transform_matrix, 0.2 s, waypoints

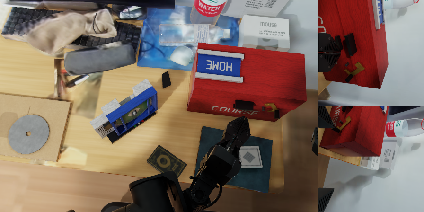R 377 -340 201, 81 21 -55, 26 -97 1, 108. L 378 -145 128, 85 -43 -30, -45 -89 0, 2. Camera 155 49 835, 33 4 -94, 11 -99 0
right matrix: 0.533 0.259 0.806 0.377 0.152 -0.966 0.211 -0.340 0.833 0.010 -0.554 0.201; gripper: 0.108
left matrix: 0.263 -0.453 0.852 0.378 -0.136 -0.891 -0.433 -0.145 0.955 -0.002 -0.296 0.128; gripper: 0.002

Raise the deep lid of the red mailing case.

left matrix: 0.240 -0.427 0.872 0.400 -0.113 -0.904 -0.412 -0.137 0.964 0.000 -0.265 0.142
